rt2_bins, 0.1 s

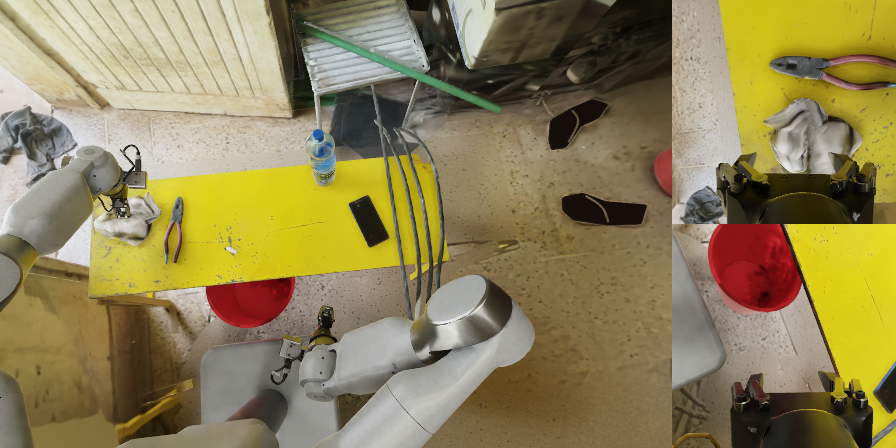R 261 -225 112, 37 0 -93, 87 -35 35, 67. L 660 301 112, 10 23 -97, -99 6 -9, 88. Camera 235 -262 1199, 25 -3 -97, -11 -99 0

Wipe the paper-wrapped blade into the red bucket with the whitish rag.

0 128 128 128 128 128 128 58 129 127 128 128 128 127 0
